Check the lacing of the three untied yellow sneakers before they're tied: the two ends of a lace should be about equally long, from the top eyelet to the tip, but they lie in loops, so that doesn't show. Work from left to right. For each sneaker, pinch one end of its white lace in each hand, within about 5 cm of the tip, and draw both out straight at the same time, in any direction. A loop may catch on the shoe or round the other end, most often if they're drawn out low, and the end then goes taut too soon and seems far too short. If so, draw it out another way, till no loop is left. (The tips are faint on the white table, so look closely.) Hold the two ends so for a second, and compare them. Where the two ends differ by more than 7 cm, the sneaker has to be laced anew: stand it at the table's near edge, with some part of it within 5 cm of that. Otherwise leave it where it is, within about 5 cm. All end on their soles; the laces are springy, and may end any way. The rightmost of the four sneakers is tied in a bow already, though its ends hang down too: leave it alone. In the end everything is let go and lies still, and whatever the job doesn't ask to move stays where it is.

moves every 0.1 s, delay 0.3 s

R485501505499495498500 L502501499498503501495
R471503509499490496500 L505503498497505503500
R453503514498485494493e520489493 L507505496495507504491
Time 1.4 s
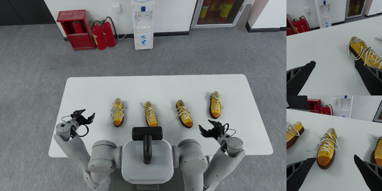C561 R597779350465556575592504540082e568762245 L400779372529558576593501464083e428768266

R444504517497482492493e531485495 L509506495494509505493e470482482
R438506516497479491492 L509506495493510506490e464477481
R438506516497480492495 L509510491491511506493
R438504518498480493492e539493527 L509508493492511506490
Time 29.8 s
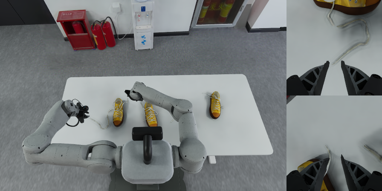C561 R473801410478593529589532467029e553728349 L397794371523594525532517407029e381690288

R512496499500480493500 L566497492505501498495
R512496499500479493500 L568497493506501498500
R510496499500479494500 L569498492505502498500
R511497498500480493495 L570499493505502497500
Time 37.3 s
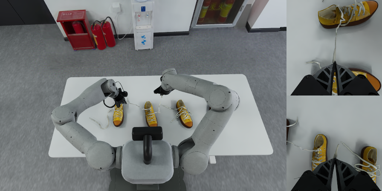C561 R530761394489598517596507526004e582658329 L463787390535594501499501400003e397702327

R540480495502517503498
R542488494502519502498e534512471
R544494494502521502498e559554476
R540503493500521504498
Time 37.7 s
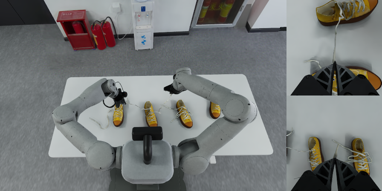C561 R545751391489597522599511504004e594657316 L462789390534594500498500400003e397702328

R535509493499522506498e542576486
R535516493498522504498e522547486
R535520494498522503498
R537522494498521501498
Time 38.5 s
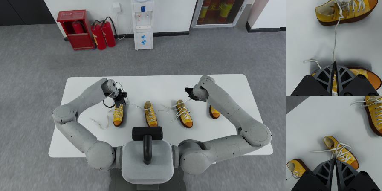C561 R579759385500597525583514445004e619690300 L462789390534594499498500400003e397702328

R533520494498518501498
R525514496499514501498e502512493
R519511497499510501498
R510505500500505501498
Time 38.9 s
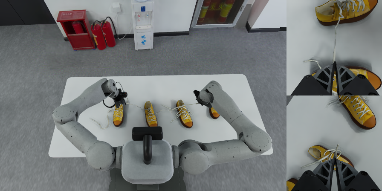C561 R594769381506597522563514423004e621696295 L462789390534594499498500400003e397702328

R504500501
R501498502
R501498502
R501498502
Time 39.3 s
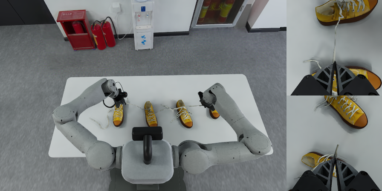C561 R600773380507598520554513417004e621699293 L462789390534594499498500400003e397702328

R502498502
R501499502
R501499501
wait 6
R501500500 L499501500
R503501500
R504501500 L499501500
R504501500 L498501500
R503501500
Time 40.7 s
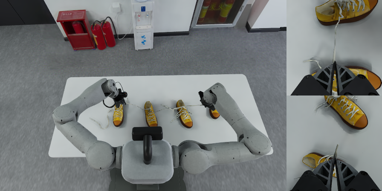C561 R600773380507598521553514416004e621699293 L461789390534594499498500400003e397702328

R503501500
R504501500 L498501500
R504501500 L498501500
R504501500 L498501500
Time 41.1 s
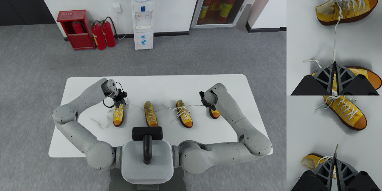C561 R602773380507598521553514416004e622699292 L461789390534594499498500400003e397702328

R503500500
R503500500 L498500500
R504501500 L498500500
R505501500 L498501500
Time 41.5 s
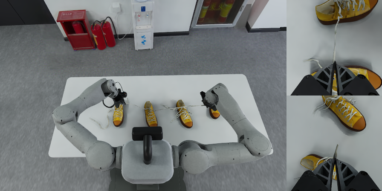C561 R603773380507598521553514416004e622700292 L461790390534594499498500400003e397702328

R505501500 L498501501
R503501500 L498501501
R503501500
R504501501 L499500500
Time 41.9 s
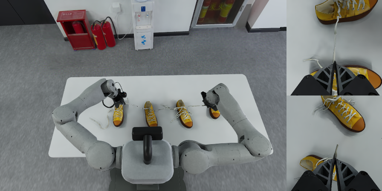C561 R604773380507598521553514416004e622700291 L460790390534594499498500400003e397702328

R505501501 L498500500
R505501500 L498501500
R504501500
R504501500 L498500501
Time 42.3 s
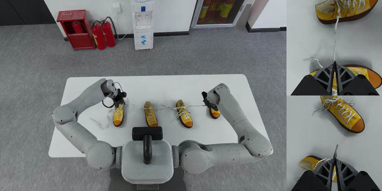C561 R606773380507598521553514417003e622701291 L460790390534594499498500400003e397702328

R505501500 L498500501
R506501500 L498501500
R506501500 L498501500
R500500500 L500500500
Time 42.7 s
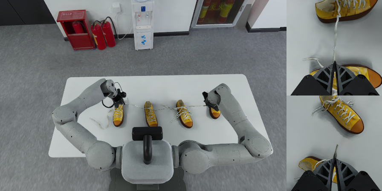C561 R607774380507598521553514417003e622701290 L460790390534594499498500400003e397702327

R500500500 L500500500
hold
hold
hold
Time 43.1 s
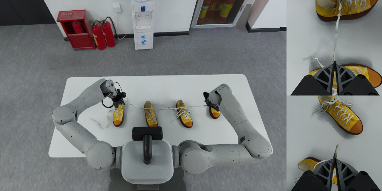C561 R608774379507598521553514416003e622701290 L459790390534594499498500400003e397702327

hold
hold
hold
hold
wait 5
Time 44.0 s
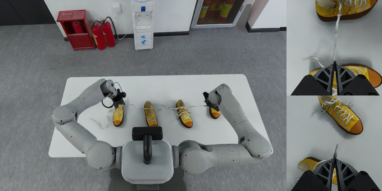C561 R608774379507598521553514416003e622701290 L459790390534594499498500400003e397702327

hold
hold
hold
hold
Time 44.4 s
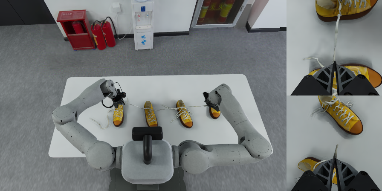C561 R608774379507598521553514416003e622701290 L459790390534594499498500400003e397702327

hold
R495502494 L506503499
R490504488 L513506497
R482506479 L522511493
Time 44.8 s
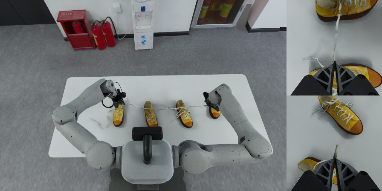C561 R608774379507598521553514416003e622702289 L459790390534594499498500400003e397703327

R478507473 L528514491499502500498
R477509467498499500498 L530519487499506500498
R479509464496500499498 L530522485499508501498
R480510461495500498498 L528525483499510502498
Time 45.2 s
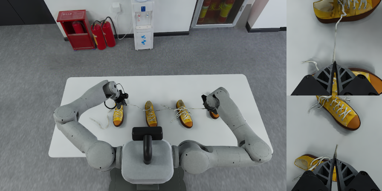C561 R604776373508598520553513416003e622705285 L464794389533594500499501400003e398704329

R481510459495500497498 L528525482500511502498
R482509461496500498498 L526524483500510502498e514517511
R483509464496500499498e500497486 L524522483499509502498e514517510
R486507472496500499498e500491492 L520517486498507501498
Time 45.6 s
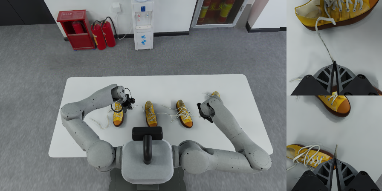C561 R597779359512598515552507415003e622710278 L474802384530595497488501401003e403708334

R490506478497499499498 L515513490499505501498
R494503489 L508506495500503500532
R496501495 L505502497499502500532
R497501498 L503500498499501500522
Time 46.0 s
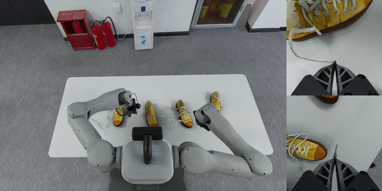C561 R592782346515598510551501414003e621710273 L481810379527596494477500403003e408712337

R497501499 L503500498
R497500499 L502500498
R497500499 L502500498
R498500499 L502500498
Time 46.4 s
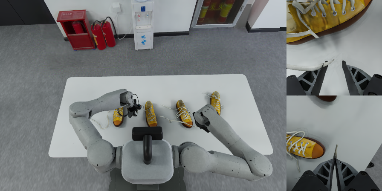C561 R591783345515598509551500414003e621710272 L482811378526596494476500403033e410713338

L502499499
hold
hold
hold
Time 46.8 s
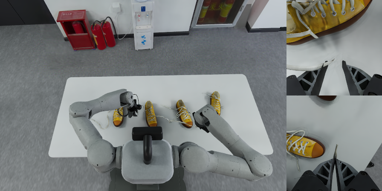C561 R590783344515598509551500414003e621710272 L483811378526596493475500403033e410713338

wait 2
L498488500500500500505
L496475501500500500505
L495460504501502500512
L495451505502504500510
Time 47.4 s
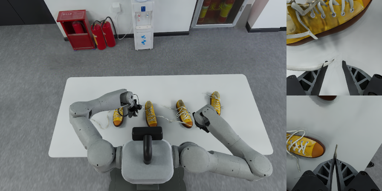C561 R590783344515598509551500414003e621710272 L483811378526596493475499403034e409712338

L504459508505516503515
L512471509507527505511e516487513
L519484508507531506513e523494518
L520491507506531505508
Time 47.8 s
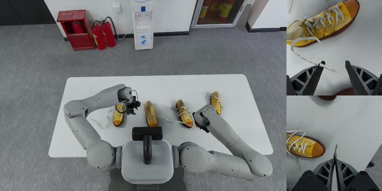C561 R590783344515598509551500414003e621710272 L482796378525596491468500405048e408705337

L521496506506532506511
L520499507507531506508
L522500506507531506511
L523500506506531506507
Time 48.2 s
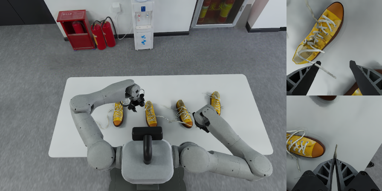C561 R590783344515598509551500414003e621710272 L489789380514599492429504430064e417701343

L527499507505527505509
L530499508505523505506
L527500507503513503500
L523500505501503501500
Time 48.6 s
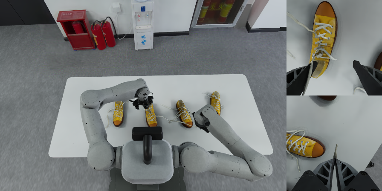C561 R590783344515598509551500414003e621710272 L498789382503600497405502469077e429699349

L511500503
L504501500
hold
hold
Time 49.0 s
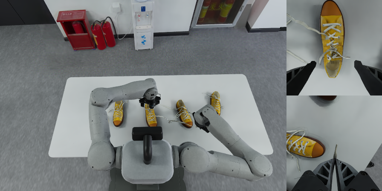C561 R590783344515598509551500414003e621710272 L507789384500600500401500484081e440698352

hold
hold
hold
hold
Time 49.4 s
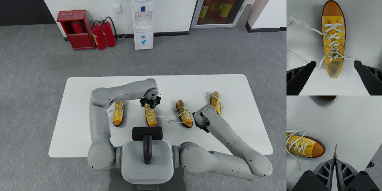C561 R590783344515598509551500414003e621710272 L508789384500600500401500484081e440698352

hold
L501512500
L501524500
L500537498
L500543498
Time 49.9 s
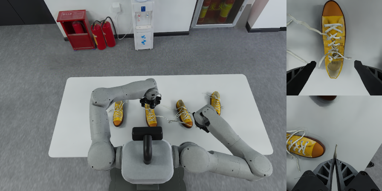C561 R590783344515598509551500414003e621710272 L508790384500600500401500484081e441699352

L499538497
L500530497
L500524498
L500522498
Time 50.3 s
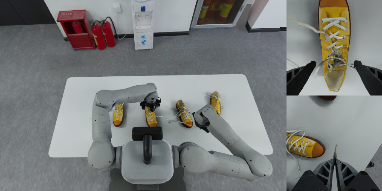C561 R590783344515598509551500414003e621710272 L508803385500600501401500483081e443706352

L500517499e502515498
L501513499e501513498
L501507498
L501502499
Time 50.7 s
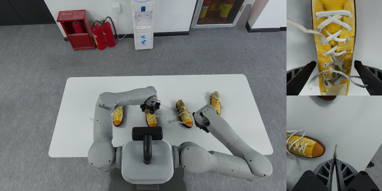C561 R590783344515598509551500414003e621710272 L508813384500600501401500483081e445711352

hold
hold
hold
hold
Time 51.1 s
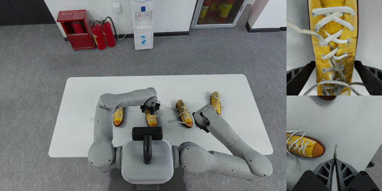C561 R590783344515598509551500414003e621710272 L508815384500600500401500483081e446714352

hold
L500500500500499500468
L500500500500499500468
L500500499500500500478
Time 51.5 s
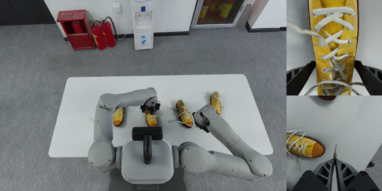C561 R590783344515598509551500414003e621710272 L508815384500600500401500483081e446714352

L500500499500500500478
L500500499500500500478
hold
hold
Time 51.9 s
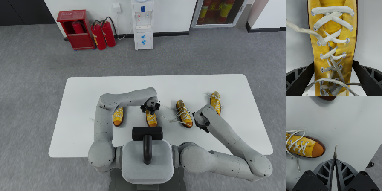C561 R590783344515598509551500414003e621710272 L508815384499600500401500483073e446714352

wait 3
R501506495 L500491499
R502512491 L500483497
R503519484 L502483480
R505523480 L502489463
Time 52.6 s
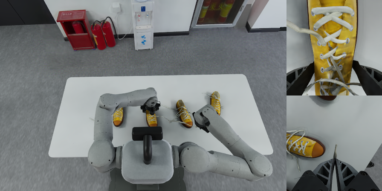C561 R590783344515598509551501414003e621711271 L508815384499600500401499483073e445714352

R504525479e498490486 L502495451
R503525481e500486492 L501498450e483507495
R504525483 L501499450e485510495
R503526486498499499498 L504500447
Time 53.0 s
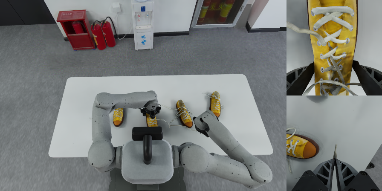C561 R592791339515598510551501414003e620711265 L509810373500600500402500482073e441711351

R502526489 L503502451
R501525492499499500498 L502505455
R501523494 L500509473
R502521494499499500498e503493512 L501512488
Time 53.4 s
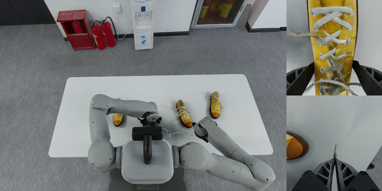C561 R593801333515598510552500415003e620708263 L509810352500600501402500482073e436714350

R502516496e503494511 L501511498
R502512496 L501508499
R501506499 L501504501
R501502499
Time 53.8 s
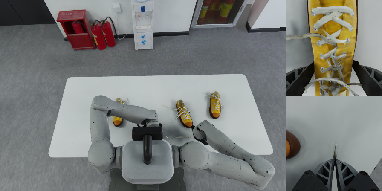C561 R592809331514599510553501415003e621706266 L508813343499600500401499483073e436716350

hold
hold
hold
hold
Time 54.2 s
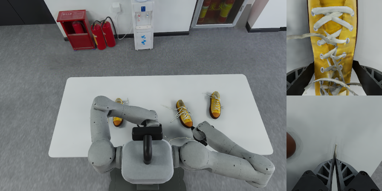C561 R593811331514599509553500416003e621706268 L508815343499600500401499483073e437717350

hold
hold
hold
R500500500500499500514 L500500500500500499506
R500500500500499500512
R500500500500500500508
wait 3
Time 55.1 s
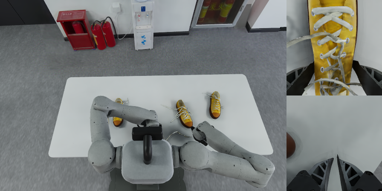C561 R593811331515599509554500416013e621706268 L509815343500600500401500483073e436717349

R500495500500500500517 L500487499500500500514
R499489501500500500517 L500474500500500500510
R497472504501500500509 L500456502501500500507
R496458506 L500444503
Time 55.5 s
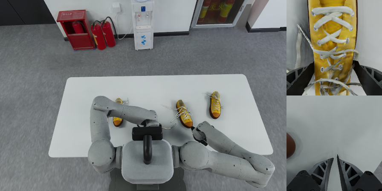C561 R593811331515599509554500416017e621706267 L509814342500600500401500483074e436716350

R489455513502498500500 L505444514499493498495
R484458519502496500500e503495511 L508450524498486496495
R472474527501492500500e507493539 L513474542495475493484
R464490531501490499500 L517495553493468491486e498504499
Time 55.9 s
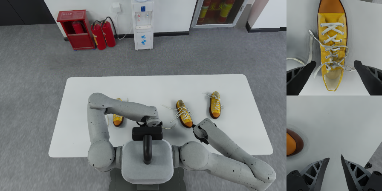C561 R592799331515599508554499416030e620706264 L509796342500600498402500482080e433709350

R460498531500490500500 L517506556491464491479e503512500
R460499532500490500500 L518506555491464491486
R462500533501489500496 L520506554490465490480
R462501532501489500500 L519507553490465491486
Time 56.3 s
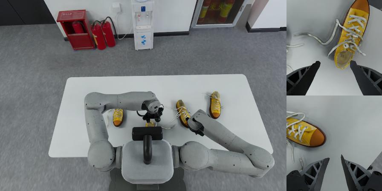C561 R580791342514599510563500422030e622705279 L515787359512599492415506447061e431708350

R463507531500492500500 L520511554491466491481
R464512530500493500500 L521516554491468491487
R472519523500496499500e479512539 L517525543494479494491
R479524517e482515529 L513532532497490497500
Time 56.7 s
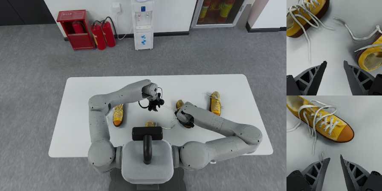C561 R564792356512599513573500432027e619704304 L524789382530595490454505411036e436715350

R485522509 L510529519498496499500e534517498
R490517507 L507523513e529513497
R496509504 L506512505
R499503501 L502505501
